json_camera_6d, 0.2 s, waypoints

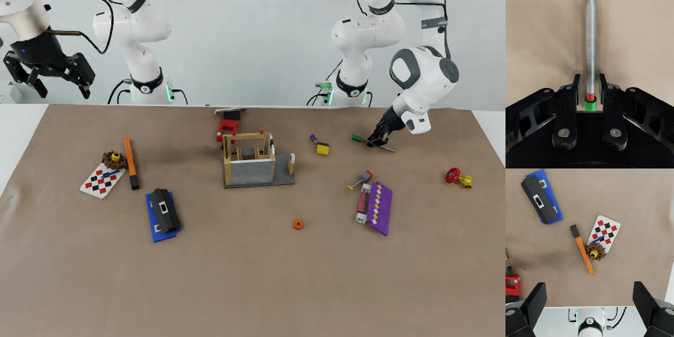R -401 -157 707, -4 54 84, -100 -2 -3, 88. L 411 -94 1135, -29 48 83, -39 73 -56, 25. Camera 853, 3 -60 -80
{"right": {"position": [-0.401, -0.157, 0.707], "rotation": [-0.002, 0.844, -0.536, -0.999, -0.023, -0.032], "gripper": 0.088}, "left": {"position": [0.411, -0.094, 1.135], "rotation": [0.873, 0.488, 0.023, -0.393, 0.728, -0.562], "gripper": 0.025}}

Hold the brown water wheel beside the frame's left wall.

{"right": {"position": [-0.401, -0.157, 0.707], "rotation": [-0.002, 0.844, -0.536, -0.999, -0.022, -0.032], "gripper": 0.088}, "left": {"position": [0.411, -0.095, 1.132], "rotation": [0.872, 0.489, 0.024, -0.392, 0.727, -0.563], "gripper": 0.025}}
